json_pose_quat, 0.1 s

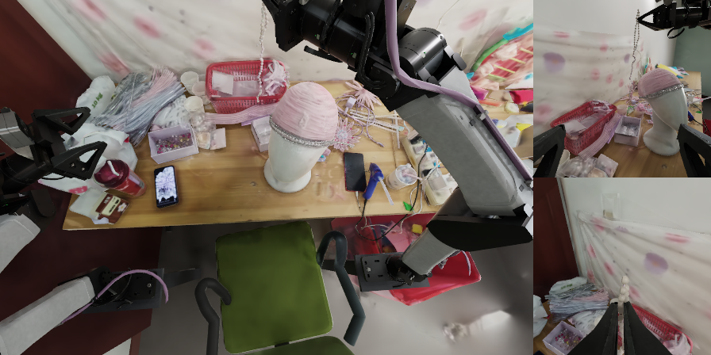R 443 -33 502, 77 63 -10, 64 -77 1, 4. L 308 318 352, 51 -85 12, -86 -51 2, 90. Camera 51 0 714, 35 -5 -93, -6 -100 3
{"right": {"position": [0.443, -0.033, 0.502], "rotation": [0.224, -0.696, -0.254, -0.633], "gripper": 0.004}, "left": {"position": [0.308, 0.318, 0.352], "rotation": [0.376, 0.579, -0.321, 0.648], "gripper": 0.090}}

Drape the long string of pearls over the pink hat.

{"right": {"position": [0.446, -0.031, 0.494], "rotation": [0.220, -0.704, -0.254, -0.626], "gripper": 0.000}, "left": {"rotation": [0.376, 0.579, -0.321, 0.649]}}
